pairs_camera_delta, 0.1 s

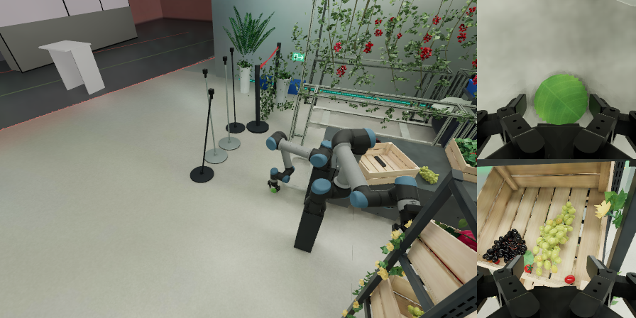R 663 347 875, -18 87 -46, -97 -9 21, 78. L 371 318 2475, 9 71 70, 74 43 -52, 79. Camera 1349, 0 -78 -63

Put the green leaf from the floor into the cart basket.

R: position x=+0 y=+0 z=+0 grip=+1 | L: position x=+1 y=+2 z=+2 rotation rx=+0.0 ry=+0.0 rz=+0.1 grip=-1
